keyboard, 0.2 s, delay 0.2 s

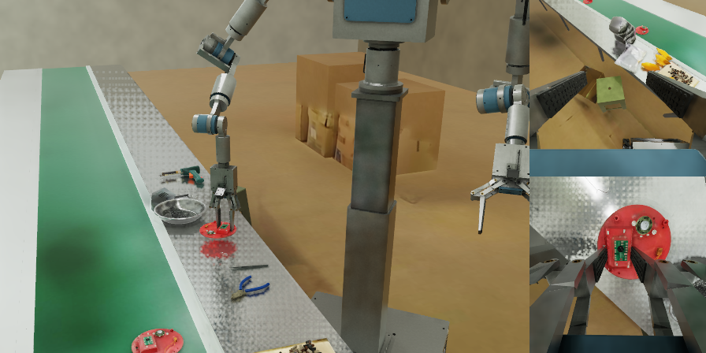R -134 822 1762, 0 100 0, -96 0 29, 38. L 500 522 1061, -27 69 -67, -92 3 39, 92. Base. Camera 875, 0 34 94, 100 0 0

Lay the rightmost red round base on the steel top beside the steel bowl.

R> d5 f2 w10 x18
